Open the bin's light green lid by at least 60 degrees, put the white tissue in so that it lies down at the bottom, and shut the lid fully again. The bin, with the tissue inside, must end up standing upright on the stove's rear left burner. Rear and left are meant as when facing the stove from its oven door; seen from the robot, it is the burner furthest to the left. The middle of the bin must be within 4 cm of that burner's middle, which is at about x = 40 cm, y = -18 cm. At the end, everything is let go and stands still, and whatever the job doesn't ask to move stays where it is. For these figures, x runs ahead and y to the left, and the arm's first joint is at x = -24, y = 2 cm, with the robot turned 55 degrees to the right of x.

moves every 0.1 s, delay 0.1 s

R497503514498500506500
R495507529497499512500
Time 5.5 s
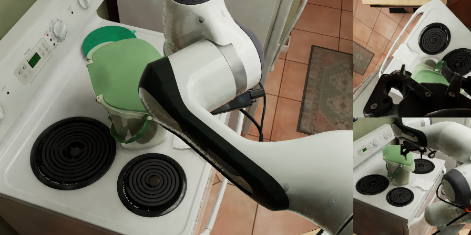C554 R509660370502599515404506473089e571601260

R493509537496499515500
R492511544494498518500
R489512547494497519500
R487509544495497518500
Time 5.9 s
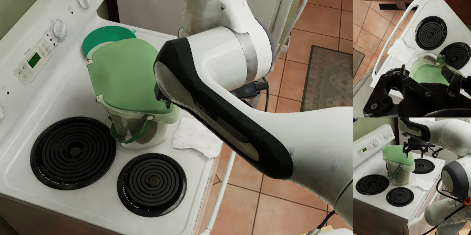C554 R508663381487599510404490473089e571599266

R486506546495497519500
R484505548495497520500
R485503546495497519500
R486504549495497519500
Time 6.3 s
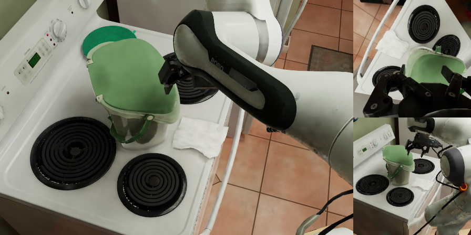C554 R506667392468595504408471472089e570596277

R485504552496497519500
R485503549496498518500
R486504552496498518500
R486504551496498518500
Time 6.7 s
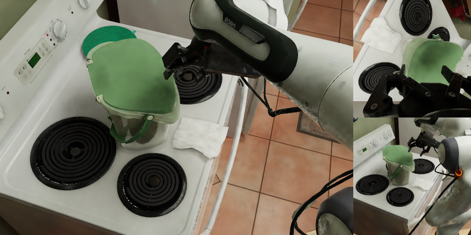C554 R504670404452587499416453474089e567595290

R487504549497497517500
R490501537498497512500
R490500530497497510500
R490497525497497510500
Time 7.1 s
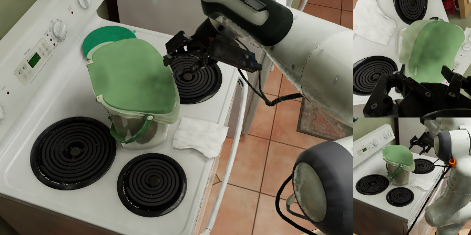C554 R502673416440580497423442475089e564596301

R491495522497497510500
R494495521498497509500
R495495518498497507500
R496495516498498507500
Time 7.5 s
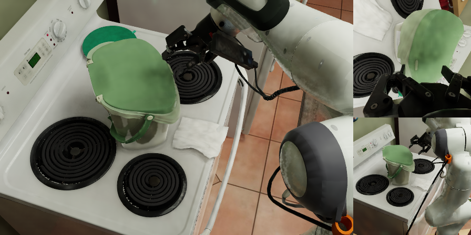C554 R500674421434575495428435475089e562597308

R496495515499498506500
R497495514499498506500
R497495514499498506500
R498495512499498505500
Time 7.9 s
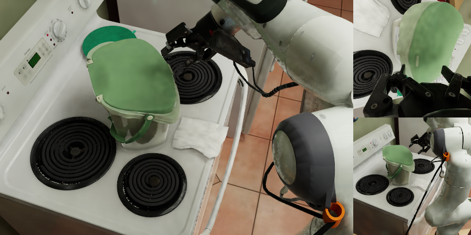C554 R499674424431572494431432476089e560598312

R499494509499498504500
R500494507499498503500
R500493505500498503500
R501492504500498503500
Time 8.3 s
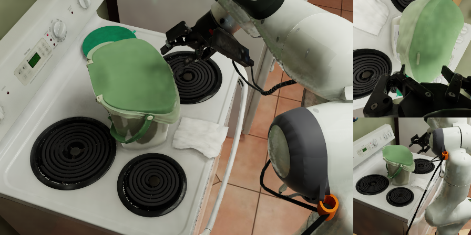C554 R499675425430571493432431476089e560598314

R501492503500498503500
R501494503
R501497503
hold
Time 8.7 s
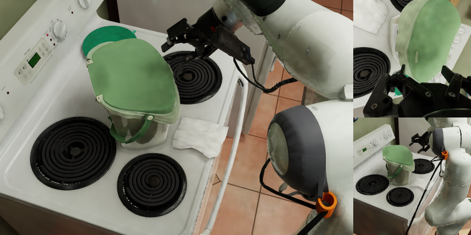C554 R499673426429570492434429475089e560599315

hold
hold
hold
hold
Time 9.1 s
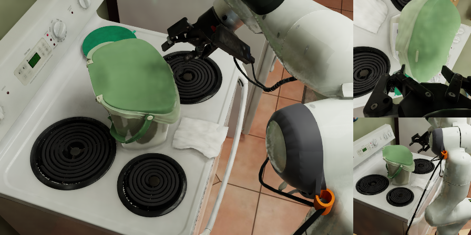C554 R499673426429569492434429475089e559599315

hold
R487504493
R475510486500502500500
R466513482
R462517480500504499500
R469512483500505498500
R478505486500505498500
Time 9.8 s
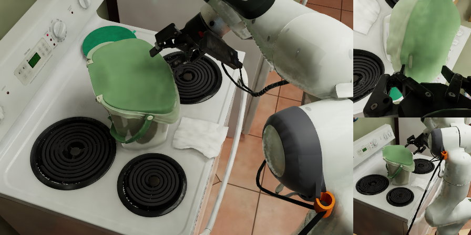C554 R488676423428569490435428474089e558599315

R490494491501505498500
R499486494502505498500
R502474495504507496500
R502464495506507493500
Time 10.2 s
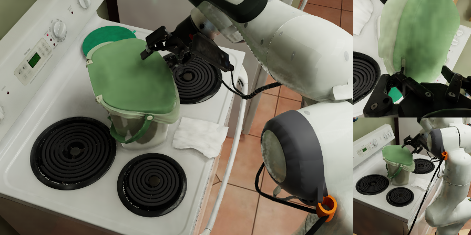C554 R486674422428569491435429475089e558598313

R498450493510508488500
R493439492512509485500
R484434490514510484500
R477433488515510484500
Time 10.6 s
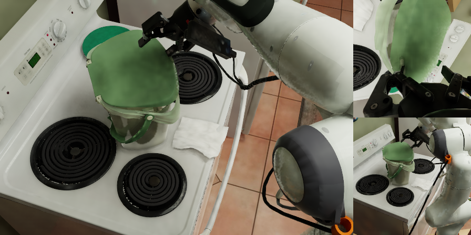C554 R484659421436577501426439472089e560596305

R470439486516509484500
R465444486516509484500
R459450487517508485500
R454454487517508486500
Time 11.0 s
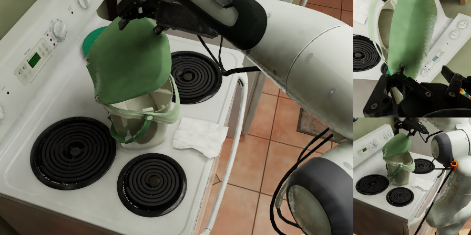C554 R475641416449585516416456469089e561595298

R454463489516507488500
R455469490515506489500
R459475493513505491500
R457480494513504492500
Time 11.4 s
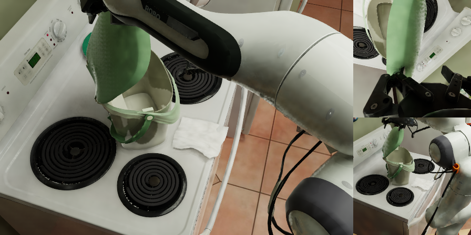C554 R462631410461588529410471467089e558595296

R454483495513504492500
R454485494513504492500
R451487492513503492500
R453488492512502493500
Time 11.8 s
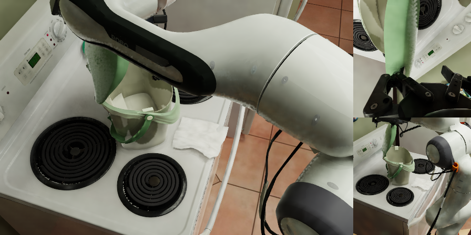C554 R449627407471587540407485466089e553596299

R457489492511502494500
R469491495508502495500
R477475496505502496500
R483458498504502497500
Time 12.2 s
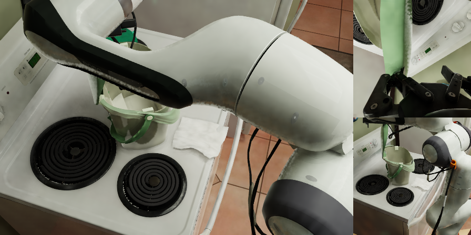C554 R441626405476586545406491466089e549597302

R487460499503501499500
R489470499503501500500
R490485500
R491494500
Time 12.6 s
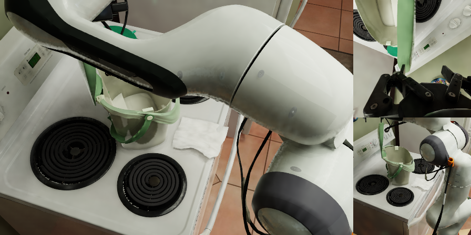C554 R440617405476586546406492467089e547598305

R491496499
R492496497
R494495496
R496496497
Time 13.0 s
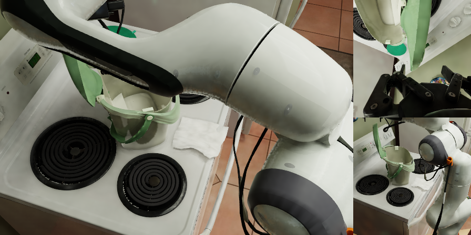C554 R438617405477585547406493467089e546598306

R499497499
hold
hold
hold
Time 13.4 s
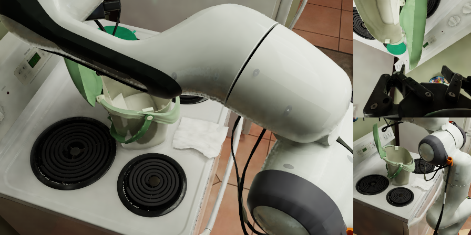C554 R437616404477585548406493467089e546598306

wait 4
R516500502499497499500
R531500503497494497500
R545501504496491496500
R541501500496492497500
R544502497496491497500
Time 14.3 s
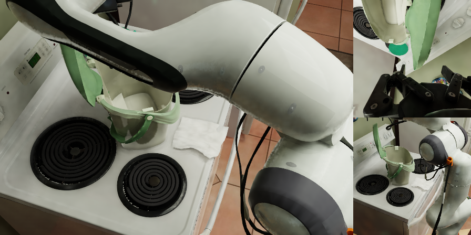C554 R445615408478586545407495464089e548598305

R546504493496489497500
R551505493495488496500
R543505493496490497500
R544506493496490497500
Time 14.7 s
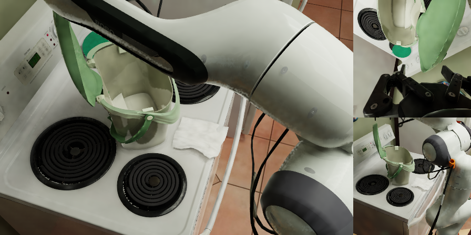C554 R457615409478589541410498457089e552597302

R544509493495489498500
R549510494494487497500
R540509494495490498500
R540514494496489498500
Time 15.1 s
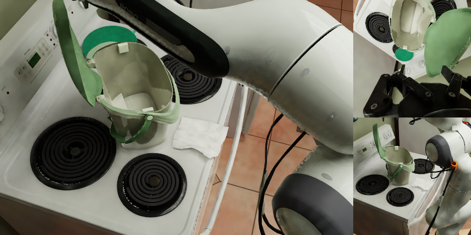C554 R469616410479591535414500449089e555596299

R539520493496489498500
R543526493495487498500
R535522493496490499500
R533526492496490500500
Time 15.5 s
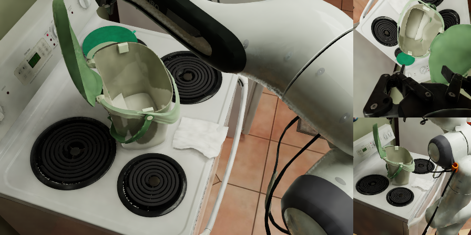C554 R480622411480594529419501441089e559595296

R531532491496490499500
R533538491495489499500
R526531492496491500500
R526532493497491501500
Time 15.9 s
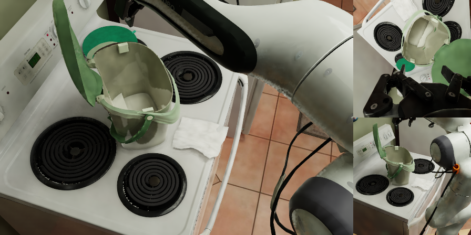C554 R487630410482595524424501436089e561595295

R526534493497491501500
R529538493497490501500
R523530494498492502500
R523531496499491502500
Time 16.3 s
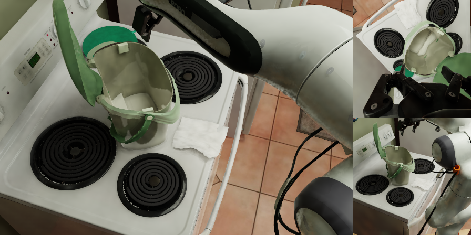C554 R495640410484597517428501430089e562595294

R524533497499491502500
R527538497499490502500
R521531497500492503500
R522532497499492503500
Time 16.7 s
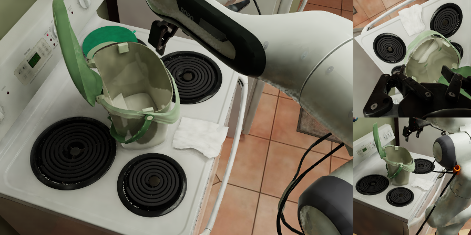C554 R502649410486598512434500425089e563595293

R523533497499491503500
R527537497499491502500
R521530498500493503500
R521532498500492503500
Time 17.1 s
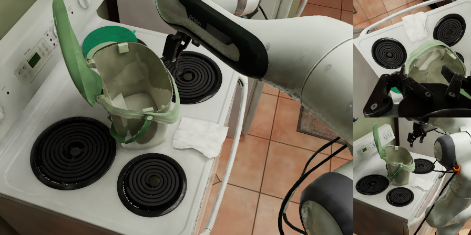C554 R509659410488599508440499420089e564595293

R522533498500491503500
R526538498499490502500
R521531499500493502500
R520534500499492502500
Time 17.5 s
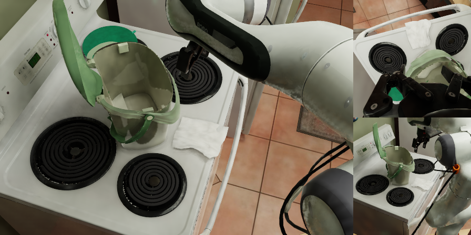C554 R516668409490599503446497416089e565595294

R520537501499491501500
R522543502499490500500
R518536503500492501500
R518539503500492500500
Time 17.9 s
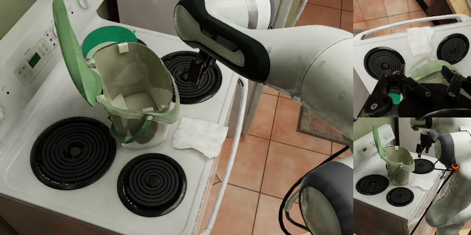C554 R521678408491600498453494412089e564595296

R517541502500492500500
R519546501500492500500
R516538501501494500500
R513540501501494500500
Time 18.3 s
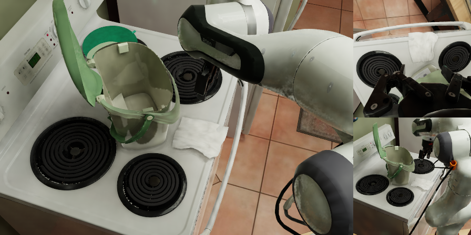C554 R525689408493600494458492409089e563595299

R510542500501493500500
R508546499501493500500
R508539499502494500500
R507536499502495500500
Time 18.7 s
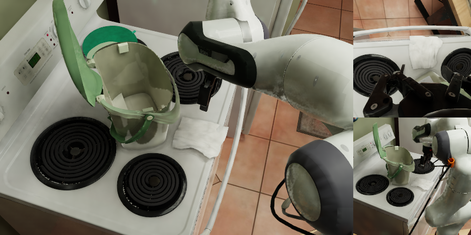C554 R526700407496600492463491408089e562596302

R505531499502495500500
R504527499502495500500
R503524500502495501500
R502521500502496501500
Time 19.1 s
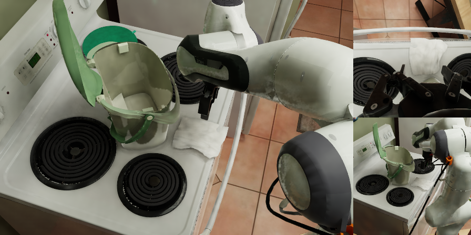C554 R527707407497599490466490406089e560596306

R502518500503497501500
R501516499503497501500
R501514499503497501500
R501514499503497501500
